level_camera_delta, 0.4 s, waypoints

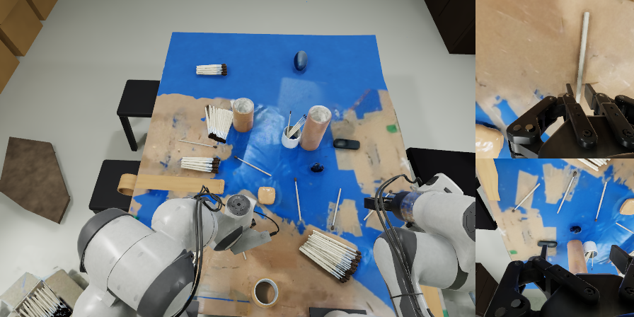R 415 759 284, 3 89 45, -100 2 3, 88. L -2 1116 285, 0 100 2, -94 0 -34, 24. Camera 1140, 0 87 49, 100 0 0

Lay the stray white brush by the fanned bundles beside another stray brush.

L476431542499484500501
